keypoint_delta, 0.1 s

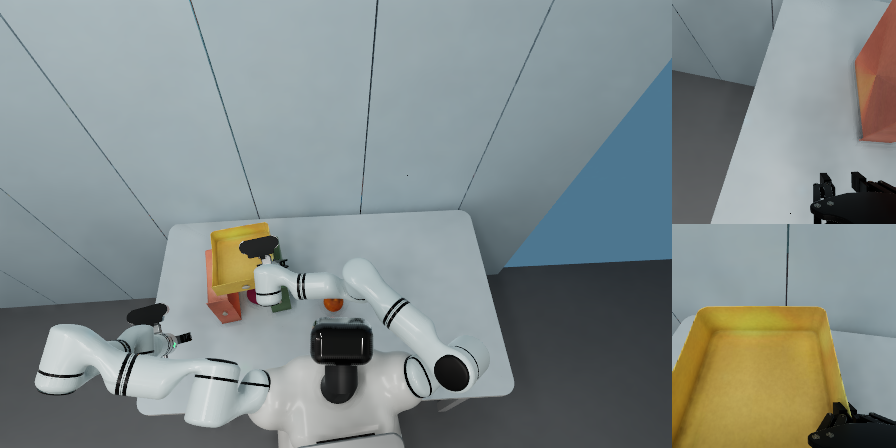R -200 1115 544, -14 80 58, 98 1 21, 2. L -475 1215 337, -10 94 32, 95 -1 31, 29. Camera 1371, -1 85 52, 100 1 0

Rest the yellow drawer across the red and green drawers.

R493506497504500500495499499 L500500500505500502496500499
